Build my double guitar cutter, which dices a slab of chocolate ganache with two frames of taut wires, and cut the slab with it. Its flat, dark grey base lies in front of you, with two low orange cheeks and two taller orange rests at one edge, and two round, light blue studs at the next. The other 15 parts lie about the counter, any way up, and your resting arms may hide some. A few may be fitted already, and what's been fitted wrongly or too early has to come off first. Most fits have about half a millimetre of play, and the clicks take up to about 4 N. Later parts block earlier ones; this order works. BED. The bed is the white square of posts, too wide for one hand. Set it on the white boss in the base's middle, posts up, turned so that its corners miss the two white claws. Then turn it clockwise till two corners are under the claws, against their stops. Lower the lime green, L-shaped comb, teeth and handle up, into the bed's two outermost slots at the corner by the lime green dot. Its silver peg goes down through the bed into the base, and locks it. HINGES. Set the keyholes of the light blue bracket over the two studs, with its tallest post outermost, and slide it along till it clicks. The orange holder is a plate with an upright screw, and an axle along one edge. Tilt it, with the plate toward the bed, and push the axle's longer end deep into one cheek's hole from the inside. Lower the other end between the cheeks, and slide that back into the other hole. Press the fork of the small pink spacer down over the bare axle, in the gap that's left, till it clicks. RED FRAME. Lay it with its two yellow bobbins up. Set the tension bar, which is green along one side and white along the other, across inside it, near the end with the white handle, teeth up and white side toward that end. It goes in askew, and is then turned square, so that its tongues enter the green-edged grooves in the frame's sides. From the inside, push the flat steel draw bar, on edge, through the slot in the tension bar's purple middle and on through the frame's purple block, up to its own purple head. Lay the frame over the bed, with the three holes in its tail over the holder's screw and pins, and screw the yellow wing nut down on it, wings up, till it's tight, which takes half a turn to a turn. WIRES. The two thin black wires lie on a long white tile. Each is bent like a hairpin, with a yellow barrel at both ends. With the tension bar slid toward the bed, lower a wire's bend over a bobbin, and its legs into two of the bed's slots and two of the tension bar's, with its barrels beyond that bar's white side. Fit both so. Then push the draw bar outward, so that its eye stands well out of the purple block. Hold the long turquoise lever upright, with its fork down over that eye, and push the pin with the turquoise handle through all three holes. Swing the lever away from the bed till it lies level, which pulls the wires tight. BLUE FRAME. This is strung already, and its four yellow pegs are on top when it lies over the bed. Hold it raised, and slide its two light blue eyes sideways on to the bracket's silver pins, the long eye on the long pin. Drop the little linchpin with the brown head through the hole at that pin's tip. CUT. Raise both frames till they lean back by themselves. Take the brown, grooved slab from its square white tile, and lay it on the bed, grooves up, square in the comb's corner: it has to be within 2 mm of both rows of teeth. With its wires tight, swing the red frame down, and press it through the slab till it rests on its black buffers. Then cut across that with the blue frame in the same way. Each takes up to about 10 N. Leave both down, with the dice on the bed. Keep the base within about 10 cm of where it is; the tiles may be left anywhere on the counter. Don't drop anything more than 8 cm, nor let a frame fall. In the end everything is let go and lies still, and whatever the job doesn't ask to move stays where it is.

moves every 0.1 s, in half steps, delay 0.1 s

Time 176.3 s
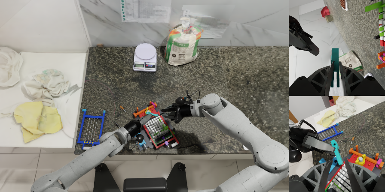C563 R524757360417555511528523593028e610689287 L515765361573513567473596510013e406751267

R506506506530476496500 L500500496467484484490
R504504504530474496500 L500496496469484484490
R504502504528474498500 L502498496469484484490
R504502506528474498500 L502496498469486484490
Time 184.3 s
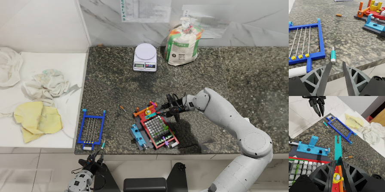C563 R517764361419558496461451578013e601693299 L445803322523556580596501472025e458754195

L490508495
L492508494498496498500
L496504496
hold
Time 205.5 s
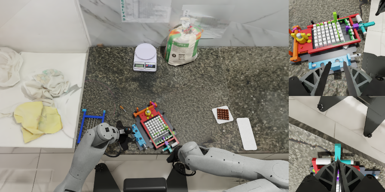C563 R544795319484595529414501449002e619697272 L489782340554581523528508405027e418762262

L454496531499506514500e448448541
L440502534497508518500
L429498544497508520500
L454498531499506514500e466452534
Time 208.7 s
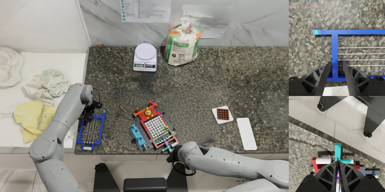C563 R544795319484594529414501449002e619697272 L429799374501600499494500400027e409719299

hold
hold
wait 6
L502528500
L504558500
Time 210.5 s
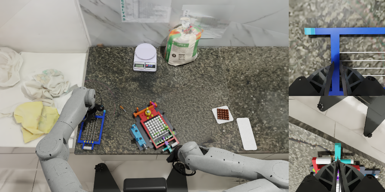C563 R544795319484594529414501449002e619697272 L430810375500600500493500400014e413723301

hold
L496502498
L500472496500498498490
L506444496500496496490
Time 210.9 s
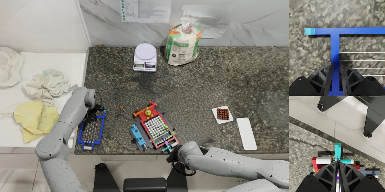C563 R544795319484594529414501449002e619697272 L429809374500600499494499400014e411722299

L528414492505490482490
L547404487506484470490
L549402479508482465490e445464457
L551404479508482465490e449468455
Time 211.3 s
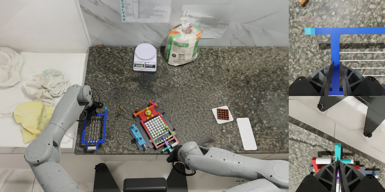C563 R544795319484594529414501449002e619697272 L438792371518598503505502400014e404718294

L545418479506480470490
L549432481506478470490
L549456477502478470490
L547470475500476470490
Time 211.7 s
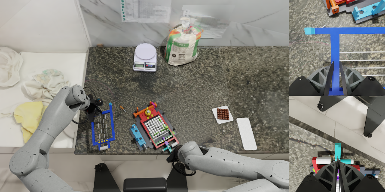C563 R544795319484594529414501449002e619697272 L449779367538592511521503402014e396716285

L545486475500474470490
L545494475498474472490
L542500473494472474490
L546500473494472474490
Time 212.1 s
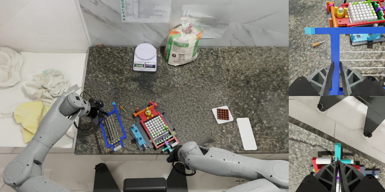C563 R544795319484594529414501449002e619697272 L459776362554581521543494410014e391720276

L544500473494472474490
L544502473493470476490
L542502473491470477490
L544502471489472477490
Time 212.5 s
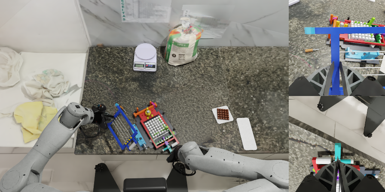C563 R544795319484594529414501449002e619697272 L467776359562573529558483421014e389723269

L542502473487470481490
L545500475485470481490
L546498473485470481490
L547500475485470483490e497506486
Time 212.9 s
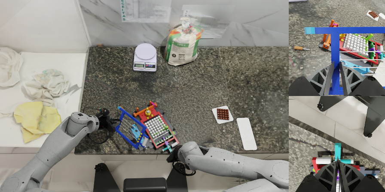C563 R544795319484594529414501449002e619697272 L474776355563568537572467439014e389726265

L550498473483472483490e500506494
L545498475481472485490
L547496477481472485490
L553494475479472485490
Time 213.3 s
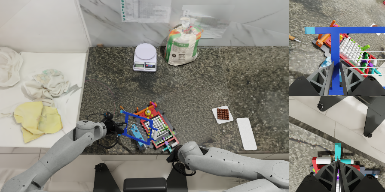C563 R544795319484594529414501449002e619697272 L482777350561567542579452462014e390729264

L553496475479472487490
L553496477477474487490
L555504475475474489490
L555510475475474491490
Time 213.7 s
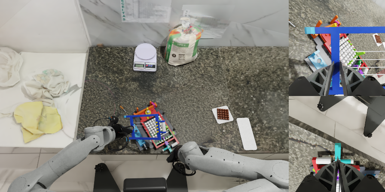C563 R544795319484594529414501449002e619697272 L492779346555571543581442493014e395737267

L558518472473478492490
L559524474471478492490
L559532476471478492490
L555536479472480494490
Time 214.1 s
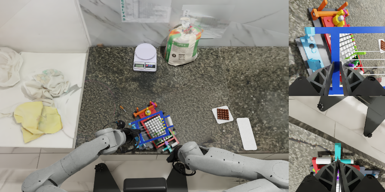C563 R544795319484594529414501449002e619697272 L500785341551577538578440517014e402744271

L537524486482490497490e541538512
L533518488486492497490e537532508
L529520490484488495490
L531522488484490495490
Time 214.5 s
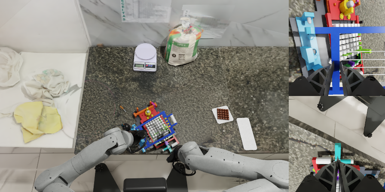C563 R544795319484594529414501449002e619697272 L506791338549581532575442532014e409751273

L526516492488492497490
L520508495494496498490
L512508499496498498490
L508508506
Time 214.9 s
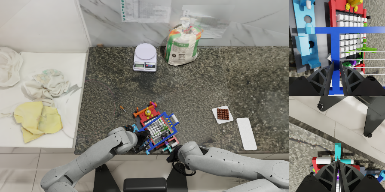C563 R544795319484594529414501449002e619697272 L509794337548583528573444538014e413753275

L508508506
L508506506500500498490
L508506506498498498490
L508506506
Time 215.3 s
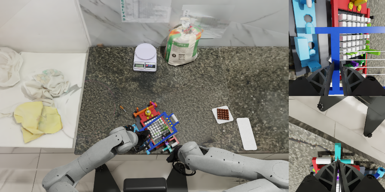C563 R544795319484594529414501449002e619697272 L509797338548583528573445540014e414754275

L508504506
L506500504
L506496502
L506496502
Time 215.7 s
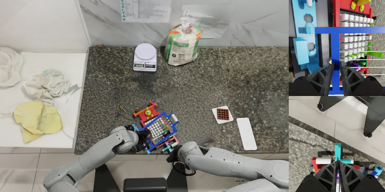C563 R544795319484594529414501449002e619697272 L510798339548583527573445541014e415755275

L506496502
L506494502
L504496500
L502496502
hold
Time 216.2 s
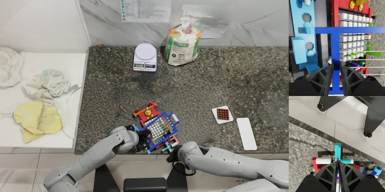C563 R544795319484594529414501449002e619697272 L510798339549583528572444540014e415755275

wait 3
L498496502
L496494502498500498490
L492496508
L487502515
L485502517
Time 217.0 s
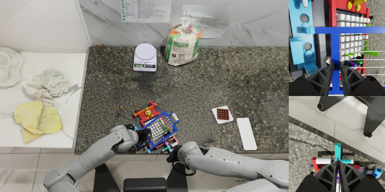C563 R544795319484594529414501449002e619697272 L510797340550583527572444541014e415754276

L487502517
L487502519
L487500521
L485498523
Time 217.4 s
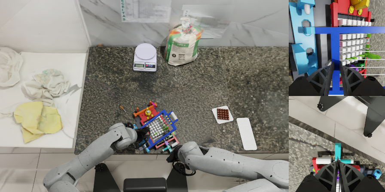C563 R544795319484594529414501449002e619697272 L508797342550583526572444541014e415754276

L487498521
L489498519
L489498517
L491498515
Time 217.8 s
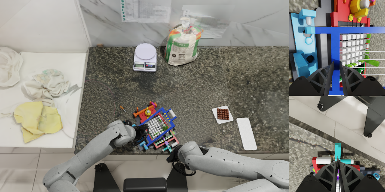C563 R544795319484594529414501449002e619697272 L507797345550583526572444541014e414753277

L491498515
L489498517
L489498519
L489498519
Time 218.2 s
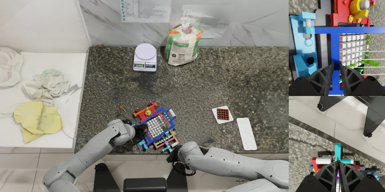C563 R544795319484594529414501449002e619697272 L507798346550583525572444540014e414753278

L489498519
L489498517
L489496517
L493498512
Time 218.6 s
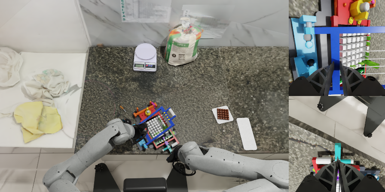C563 R544795319484594529414501449002e619697272 L506797347550583526572444541014e414753278

L496498506
L496498506
L498498504
L498498504
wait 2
L502504502493502514490
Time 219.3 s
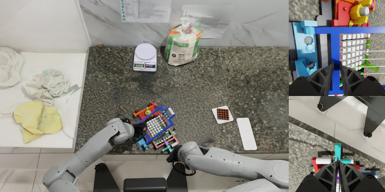C563 R544795319484594529414501449002e619697272 L505797348549583526572444541014e416752280

L504510504484502529490
L508512504480502533490
L508512504480502533490
L506512504480502535490e555456579
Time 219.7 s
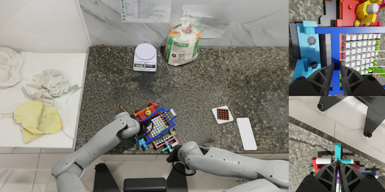C563 R544795319484594529414501449002e619697272 L506800348531594515582466546014e425749290

L506512504480502535490e555444579
L502510504486502531490
L502508502489502525490
L502506502491502519490e527444544
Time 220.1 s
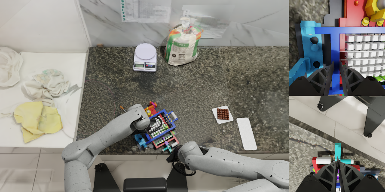C563 R544795319484594529414501449002e619697272 L506802348511599503586489549014e434741302

L500504502493502516490
L500502502497502510514
L500502500498502504506
L500502500
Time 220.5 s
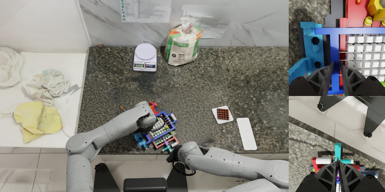C563 R544795319484594529414501449002e619697272 L506802350504600501587496549022e437735307

L500506494
L502504492
L502504492
L500504492
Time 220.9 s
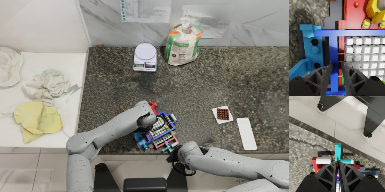C563 R544795319484594529414501449002e619697272 L506802349504600500587497549020e437734307

L496474498
L490446505500498502500
L468444536508494506511
L453462555510490507511
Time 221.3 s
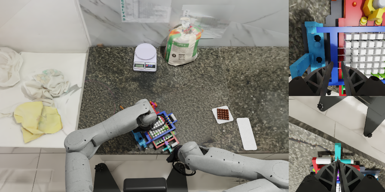C563 R544795319484594529414501449002e619697272 L505795351503600501587497549024e436728309

L449476553508488508507e485452511
L449486553507488510495e489456511
L444490561509488511494
L448494561508488508500
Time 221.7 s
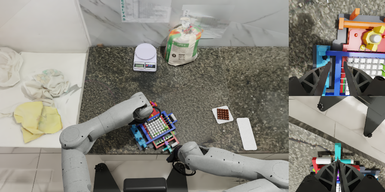C563 R544795319484594529414501449002e619697272 L496792361497600506583499556025e434721311

L449498557508488508500
L445500557509488510500
L447500557508488508500e500476506
L451506557508488508500e506478508
